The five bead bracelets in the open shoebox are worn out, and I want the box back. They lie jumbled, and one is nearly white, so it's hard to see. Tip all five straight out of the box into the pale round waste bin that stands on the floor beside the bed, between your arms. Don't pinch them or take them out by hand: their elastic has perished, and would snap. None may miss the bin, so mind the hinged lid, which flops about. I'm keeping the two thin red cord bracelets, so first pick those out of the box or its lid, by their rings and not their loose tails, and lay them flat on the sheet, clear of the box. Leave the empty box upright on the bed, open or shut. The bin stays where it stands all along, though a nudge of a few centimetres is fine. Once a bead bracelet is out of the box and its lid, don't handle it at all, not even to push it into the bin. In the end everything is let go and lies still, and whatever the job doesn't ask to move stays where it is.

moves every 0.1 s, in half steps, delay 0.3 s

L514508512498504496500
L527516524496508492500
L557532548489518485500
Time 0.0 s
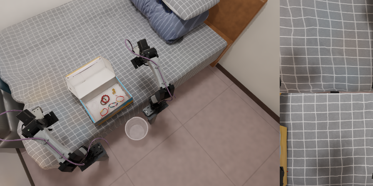C568 R499743411473588539582500557090 L358744303472588539581501558090

L576548562483522478500
L597562574477524477492
L608568576475524477492
L613570575472522480482
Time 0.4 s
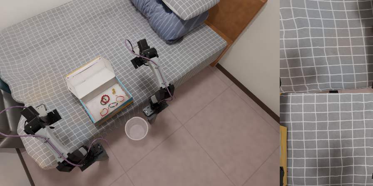C568 R499743411473588539582500557090 L364746309478589539586499550090

L612568574472520485486
L613570573474516489480
L613566573477514494486
L610562576484512498480
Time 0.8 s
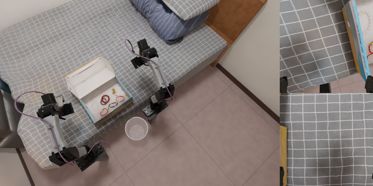C568 R499743411473588539582500557090 L384757323496596529595494531073

L610558580488510499487
L610558583493508503480
L612560584498508503486
L613560583501508506481
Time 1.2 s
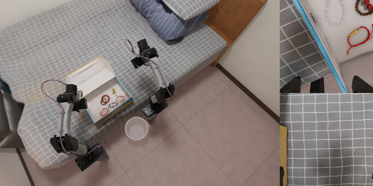C568 R499743411473588539582500557090 L405770334504599514598494518047

L613560583505506506487
L615562584510504507493
L615566584513504506500
L603572576515504506500
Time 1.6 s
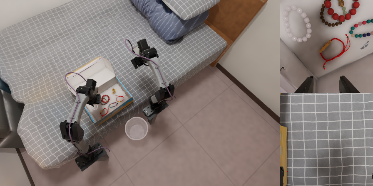C568 R499743411473588539582500557090 L425782346504600509600496507022

L592576570517502504500
L563572557514498505500
L543564550514496505500
L519548538512494504500
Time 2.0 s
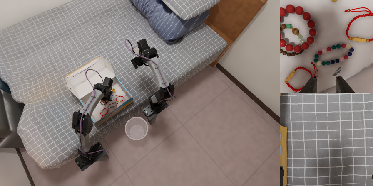C568 R499743411473588539582500557090 L444794357502599512600498499019

L508534527510494503500
L498522516506494502500
L495518507
L493514503
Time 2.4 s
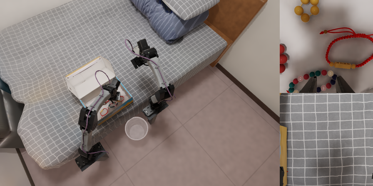C568 R499743411473588539582500557090 L452804362501598517600499498019

L493514500
L493516500
L494514498
L494514498
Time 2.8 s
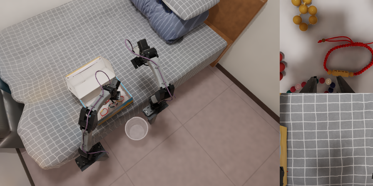C568 R499743411473588539582500557090 L453805364502598520600498499019

L497508498
hold
hold
hold
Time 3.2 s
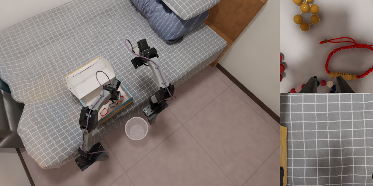C568 R499743411473588539582500557090 L452807364500598519600500500019

hold
L500516497
L501532498
L502542501
L502544504500502500500
L503534510
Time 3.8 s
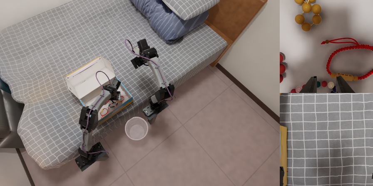C568 R499743411473588539582500557090 L452808364500598519600500501019

L503524510
L503516510
L504512508
L504510505
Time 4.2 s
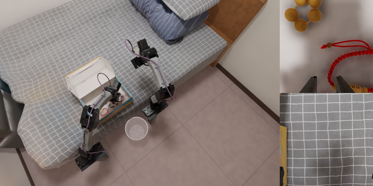C568 R499743411473588539582500557090 L451814363499598517600501501019

L502508504
L502506501
L500506503
L502506501
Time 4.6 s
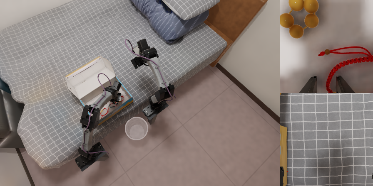C568 R499743411473588539582500557090 L452816364499598518600501501019

L502506501
L502506501
L502504501
L502504501502502501487
L502504501502502501487
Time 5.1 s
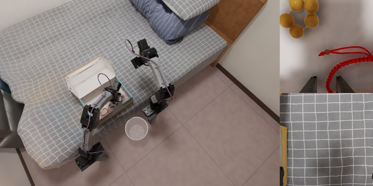C568 R499743411473588539582500557090 L452816364499598518600501501019

L502504501500502500495
hold
L501504498
hold
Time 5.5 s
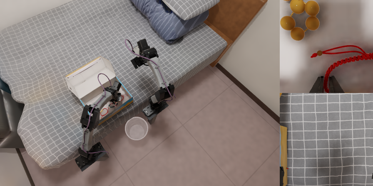C568 R499743411473588539582500557090 L452816365499598519600501501005

L501504498498500499506
hold
L501494498
L501484498
L502464494
L501444491
L500434490
L501422491
L502426494
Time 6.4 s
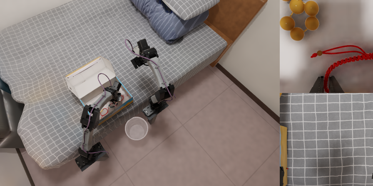C568 R499743411473588539582500557090 L452816365499598519600501500005

L506430499507500497500
L506434502508500496500
L507436505509500494500
L507436505509500494500
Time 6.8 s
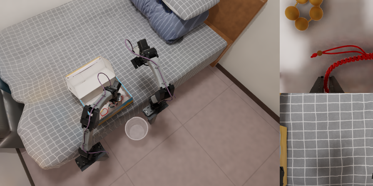C568 R499743411473588539582500557090 L451814363497599515600503500005

L507436505509500494500
L505442506508500496500
L505460506507500497500
L503486502
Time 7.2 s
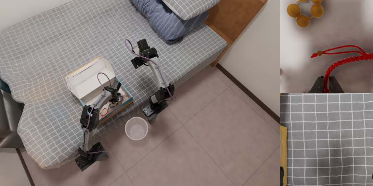C568 R499743411473588539582500557090 L451812362498599516600502500005

L501506496
L499510494
L498510499
L498510499
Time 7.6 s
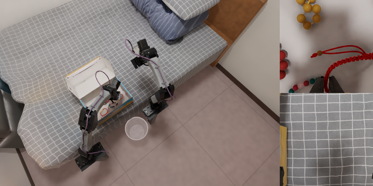C568 R499743411473588539582500557090 L452805364500598520600500500005

L498510499
L498508499
L498508499
L498508499
L498508499
L498508499
L497488498498498499500
L497468498
L482430497499484494500
L470390501501472488500
L441360497504450481500
L411340491505432476500
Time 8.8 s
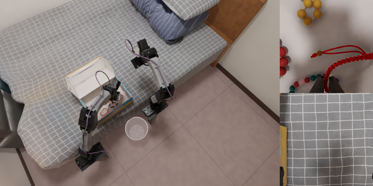C568 R499743411473588539582500557090 L452804362499598518600501500005

L387336479509416474500
L382344470509408474500
L380364454512406476500
L379374449514406480500
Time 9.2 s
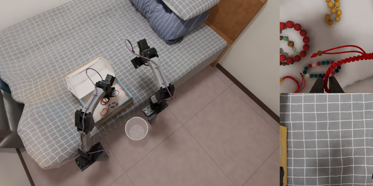C568 R499743411473588539582500557090 L443787364502598520597494523005

L375386441518404486500
L370398437518402488500
L365414431519402494500
L362422432521400495500
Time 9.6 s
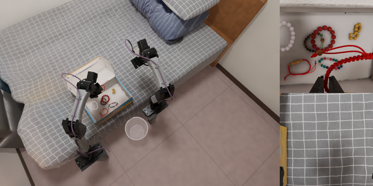C568 R499743411473588539582500557090 L423766360501596528576481563005

L362436432521400498500
L361444436522400496500
L366478444516404494500
L370506455510406493500
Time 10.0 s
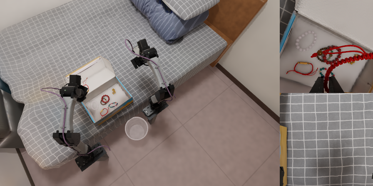C568 R499743411473588539582500557090 L402753351489593535537471588005

L381554467500414490500
L388584482495420487500
L400618488487430484500
L411636494481436482500
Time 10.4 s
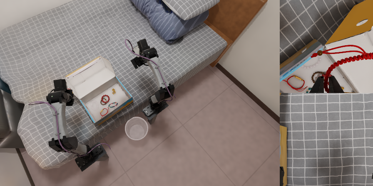C568 R499743411473588539582500557090 L381751342476592531491466594005

L428644491481446482500
L440644487483452483500
L453644479484458481500
L460644477486460482500
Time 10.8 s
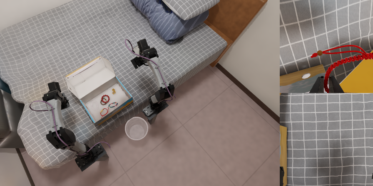C568 R499743411473588539582500557090 L366771338476597511456480588005

L470634476489468485500
L479622478492474487500
L486594485497480493500
L490572490501486496500
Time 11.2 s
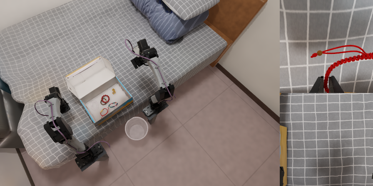C568 R499743411473588539582500557090 L359796333485599494438495578005

L491548496501490498500
L491534496501492498500
L493522495501494498500
L496514492500494497500
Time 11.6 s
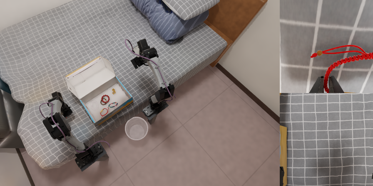C568 R499743411473588539582500557090 L358812330490599489432501573005

L497508490498494499500
L497506490498494499500
L498506489497494498520
L499506487497496498520
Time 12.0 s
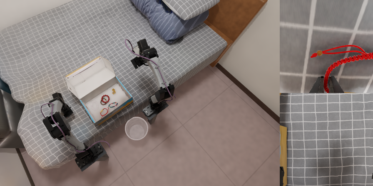C568 R499743411473588539582500557090 L357814330490599491431500572005

L499504487497496498512
L501504488
L502502494
L502500497
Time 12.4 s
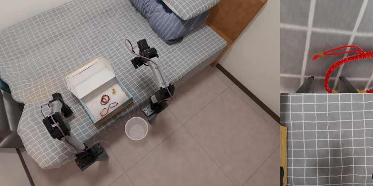C568 R499743411473588539582500557090 L357815330490599491430499571024

L502500497
hold
hold
hold
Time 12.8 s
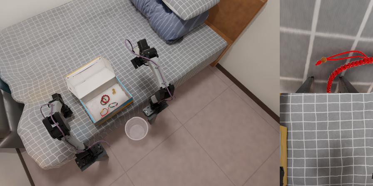C568 R499743411473588539582500557090 L356815329490599490429500571024

hold
hold
hold
L499482502
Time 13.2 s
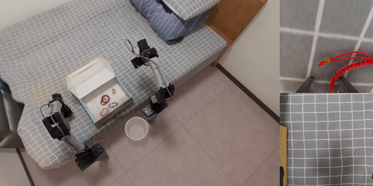C568 R499743411473588539582500557090 L357815329491599489429501571024

L500466503
L504434505502502501500
L506406509504504501500
L535372510507514500500
L562346510511522498500
L600340504512536496500
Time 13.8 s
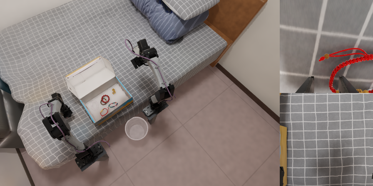C568 R499743411473588539582500557090 L357812329492599488429503571024

L625348503513546492500
L646374505511556491500
L651394512511562491500
L661424526512570494495
